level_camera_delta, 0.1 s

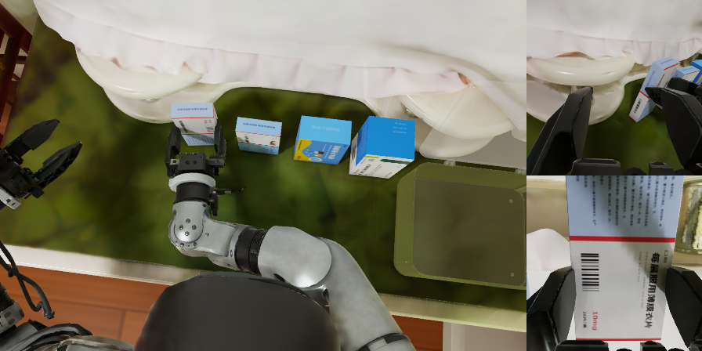R -103 611 225, -2 20 98, -100 0 -2, 55. L -271 535 181, 70 10 71, 71 -22 -67, 50. Camera 702, 0 97 23, 100 0 0

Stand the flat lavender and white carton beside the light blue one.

R501501500500501500522 L500500500500500500501
